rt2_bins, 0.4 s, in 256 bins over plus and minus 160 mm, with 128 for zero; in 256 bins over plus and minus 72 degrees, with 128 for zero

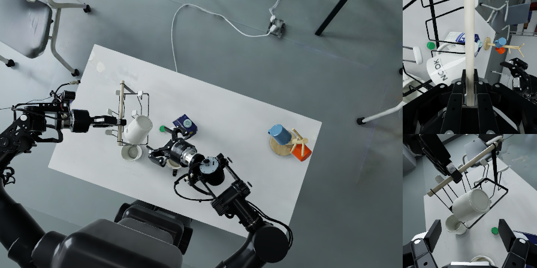R 390 52 292, 14 80 -58, 89 -36 -29, 86. L 402 188 273, 28 -77 -58, 20 -54 82, 14. Camera 397 -110 1208, 6 2 -100, 32 -95 0

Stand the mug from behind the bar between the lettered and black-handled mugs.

0 140 157 96 130 166 89 2 128 128 127 128 128 128 255
